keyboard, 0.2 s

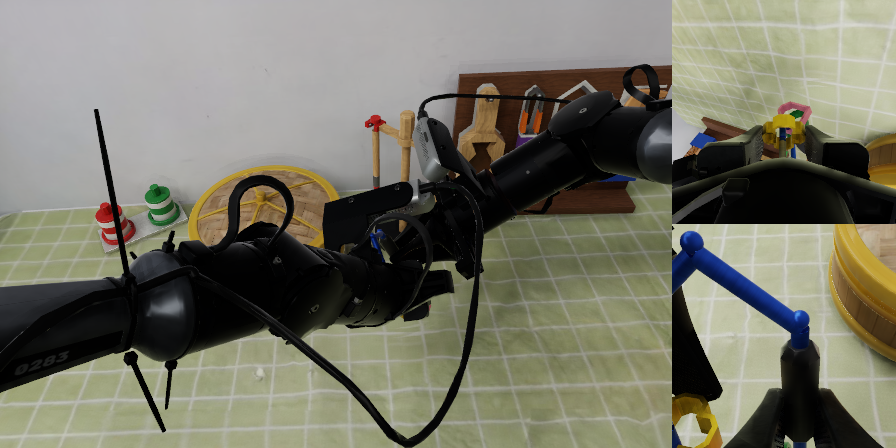R 47 406 365, -78 63 -5, -3 4 100, 12. L 44 414 309, 45 75 48, -89 42 18, 37. Camera 539, -5 70 71, 100 7 0

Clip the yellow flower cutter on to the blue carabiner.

R> x12 L> x11
